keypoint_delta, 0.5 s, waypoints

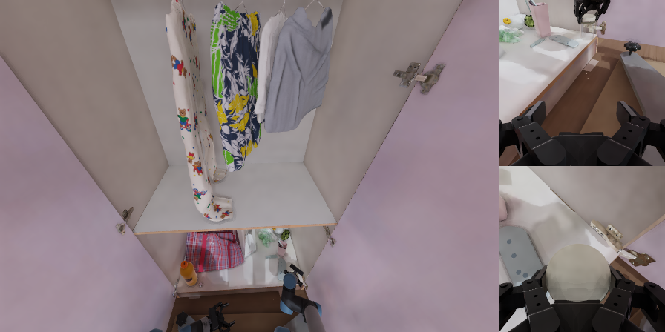R 338 1373 473, 31 88 36, 76 -1 -65, 64. L -105 1337 265, 77 48 42, 48 0 -88, 85. Camera 1463, 1 60 80, 100 -1 0

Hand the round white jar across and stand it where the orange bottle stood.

R496489499531499476470500527 L498503500502492500502493501
